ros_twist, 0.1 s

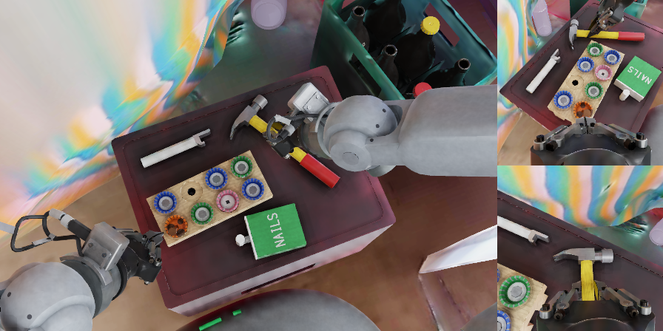R 456 -184 356, 43 25 -87, 51 -86 0, 18. L 328 45 450, 29 -41 -87, -82 -58 0, 0. Camera 136 -25 1389, 25 -10 -96, -36 -93 0

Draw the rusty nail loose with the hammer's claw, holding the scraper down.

right_twist: {linear: {x: 0.005, y: -0.003, z: 0.000}, angular: {x: 0.00, y: 0.00, z: 0.00}}
right_gripper: {position: 0.036}
left_twist: {linear: {x: 0.000, y: 0.000, z: 0.000}, angular: {x: 0.00, y: 0.00, z: 0.00}}
left_gripper: {position: 0.040}
